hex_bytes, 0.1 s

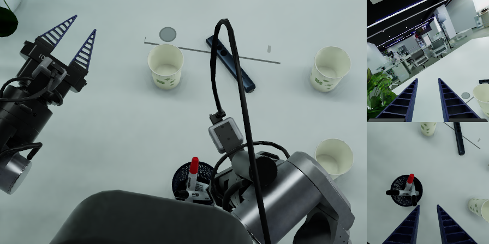R 89 958 267, -17 89 42, 88 -6 47, 33. L -177 893 517, 54 -12 83, 78 45 -43, 39. Camera 1140, 0 94 35, 100 0 0

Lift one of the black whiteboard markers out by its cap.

7FC7C5814846787790B048178037FF7FB83081BA22
